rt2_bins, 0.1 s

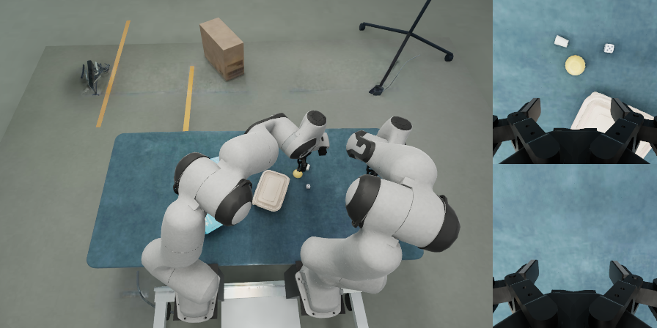R 407 -482 161, -1 -1 -100, -99 12 1, 85. L 461 -197 161, 5 2 -100, -100 -2 -5, 85. Camera -111 46 1215, 47 -1 -88, -3 -100 0

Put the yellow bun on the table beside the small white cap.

0 128 128 128 128 128 128 0 128 128 128 128 128 128 0
